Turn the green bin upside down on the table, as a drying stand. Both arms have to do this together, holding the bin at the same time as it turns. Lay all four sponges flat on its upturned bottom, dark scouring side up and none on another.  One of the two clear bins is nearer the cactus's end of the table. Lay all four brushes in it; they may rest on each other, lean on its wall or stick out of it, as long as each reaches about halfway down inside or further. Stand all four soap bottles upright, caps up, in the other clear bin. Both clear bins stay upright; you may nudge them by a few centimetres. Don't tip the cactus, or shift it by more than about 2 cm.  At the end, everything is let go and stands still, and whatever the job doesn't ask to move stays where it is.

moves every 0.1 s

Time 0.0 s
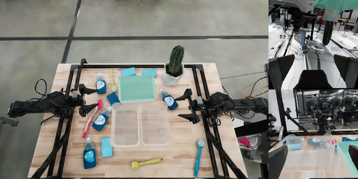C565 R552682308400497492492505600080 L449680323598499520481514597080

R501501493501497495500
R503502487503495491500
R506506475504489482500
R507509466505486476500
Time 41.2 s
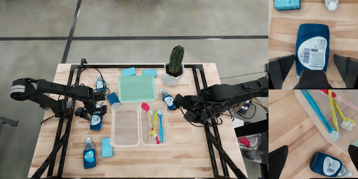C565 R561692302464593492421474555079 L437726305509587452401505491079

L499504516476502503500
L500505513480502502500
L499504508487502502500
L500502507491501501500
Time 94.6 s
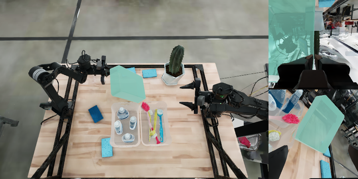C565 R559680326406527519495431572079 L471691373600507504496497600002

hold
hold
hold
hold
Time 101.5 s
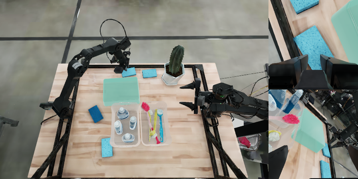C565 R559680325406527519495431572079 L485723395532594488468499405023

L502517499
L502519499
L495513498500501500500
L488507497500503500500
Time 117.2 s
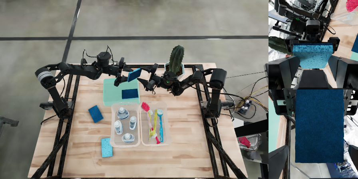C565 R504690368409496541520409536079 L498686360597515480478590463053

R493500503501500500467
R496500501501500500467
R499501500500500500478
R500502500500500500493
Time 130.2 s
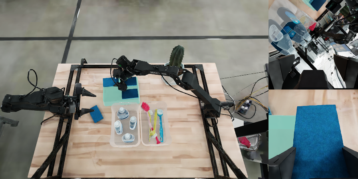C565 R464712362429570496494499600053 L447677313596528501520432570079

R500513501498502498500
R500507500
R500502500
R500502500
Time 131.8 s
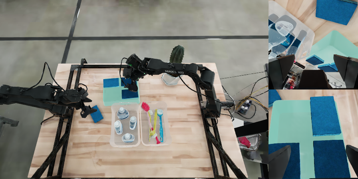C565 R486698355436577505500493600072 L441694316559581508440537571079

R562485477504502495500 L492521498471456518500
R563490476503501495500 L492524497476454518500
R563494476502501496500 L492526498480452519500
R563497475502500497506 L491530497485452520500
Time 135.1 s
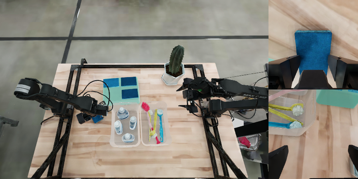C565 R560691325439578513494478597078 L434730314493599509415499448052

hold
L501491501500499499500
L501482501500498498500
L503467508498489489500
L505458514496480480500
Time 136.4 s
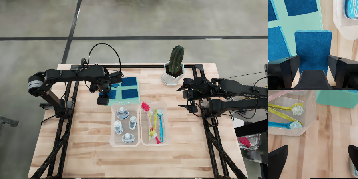C565 R560691325439578513494478597078 L458704337497600502495502400052

L513521510496484510500
L507522506498490507500
L503518501499496503500
L502513500
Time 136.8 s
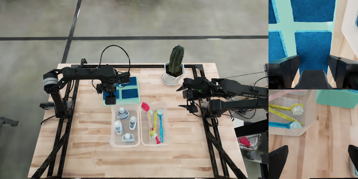C565 R560691325439578513494478597078 L460712339488599498507499400052

L500506500
L500503500
hold
hold
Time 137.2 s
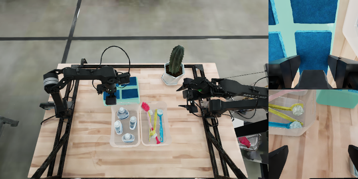C565 R560691325439578513494478597078 L461713339489599498508499400052

L500499500500500500521
L500499500500500500521
L500500500500500500515
L501499500
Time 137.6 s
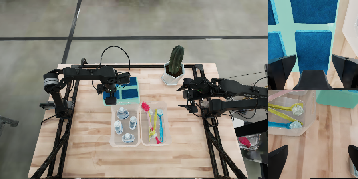C565 R560691325439578513494478597078 L461713340489599498508499400072

L500489499500502499500
L500479499500504499500
L498470497502519494500
L495465495503534489500
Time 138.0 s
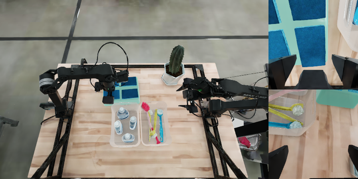C565 R560691325439578513494478597078 L460704339493600500491500400072

L492468492505546488500
L490473491507551488500
L488482488508554491506
L486486487509554493506
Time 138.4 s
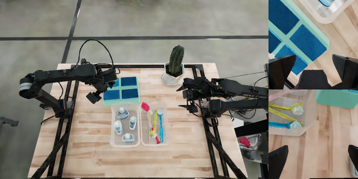C565 R560691325439578513494478597078 L456694336512599506429513431076

L485491486510554495505
L484494485511554495500
L483497485512554495500
L483497485514553495500
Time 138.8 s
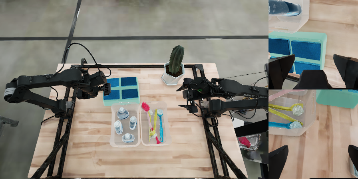C565 R560691325439578513494478597078 L450692330524597507403524501079

L484497487514546496500
L486497488512540496500
L490498492509527496500
L493499494506518497500
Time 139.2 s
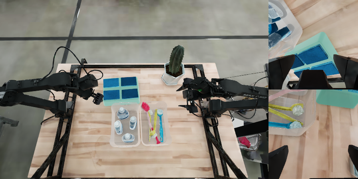C565 R560691325439578513494478597078 L445690326533594506418526551079

L497500497503508499500
hold
hold
hold
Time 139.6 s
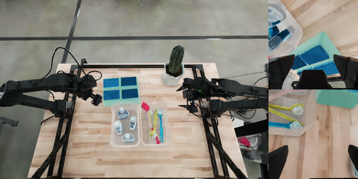C565 R560691325439578513494478597078 L445690325534594506420525555079

hold
hold
hold
hold
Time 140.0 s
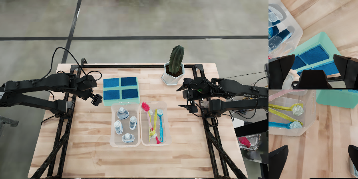C565 R560691325439578513494478597078 L445690326534594506420525555079

hold
hold
hold
hold
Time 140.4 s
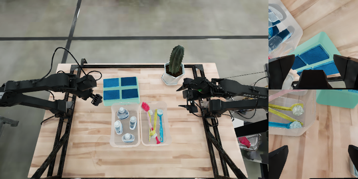C565 R560691325439578513494478597078 L445690326534594506420525555079

hold
hold
hold
hold
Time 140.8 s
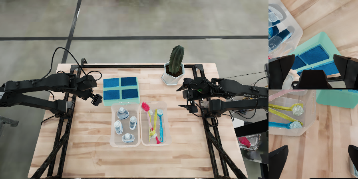C565 R560691325439578513494478597078 L445690326534594506420525555079

done
